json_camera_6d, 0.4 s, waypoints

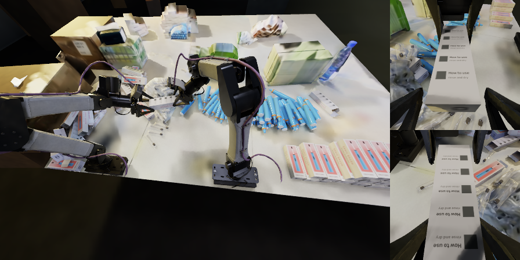R -100 -147 653, -75 46 47, -16 -83 54, 49. L -216 -126 649, 93 5 37, 17 82 -54, 73. Camera 656, -5 -53 -85
{"right": {"position": [-0.100, -0.147, 0.653], "rotation": [-0.636, -0.328, -0.698, -0.165, -0.826, 0.538], "gripper": 0.049}, "left": {"position": [-0.216, -0.126, 0.649], "rotation": [0.330, -0.565, -0.756, 0.172, 0.824, -0.541], "gripper": 0.073}}

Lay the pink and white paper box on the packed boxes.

{"right": {"position": [-0.061, -0.138, 0.643], "rotation": [-0.649, -0.375, -0.662, -0.068, -0.838, 0.542], "gripper": 0.047}, "left": {"position": [-0.250, -0.132, 0.630], "rotation": [0.330, -0.563, -0.758, 0.170, 0.825, -0.539], "gripper": 0.074}}
